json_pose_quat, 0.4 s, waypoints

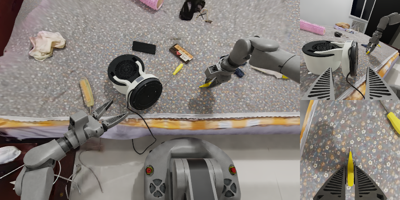R 624 -114 17, 2 11 -99, 96 26 5, 26. L 439 375 160, 65 -65 -38, -62 -75 23, 99. Camera 231 214 822, 35 2 -94, -1 -100 -2
{"right": {"position": [0.624, -0.114, 0.017], "rotation": [0.026, -0.606, -0.794, -0.050], "gripper": 0.026}, "left": {"position": [0.439, 0.375, 0.160], "rotation": [0.276, 0.802, -0.219, 0.482], "gripper": 0.099}}

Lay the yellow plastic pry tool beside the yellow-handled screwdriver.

{"right": {"position": [0.622, -0.114, 0.016], "rotation": [0.028, -0.606, -0.794, -0.047], "gripper": 0.008}, "left": {"gripper": 0.100}}
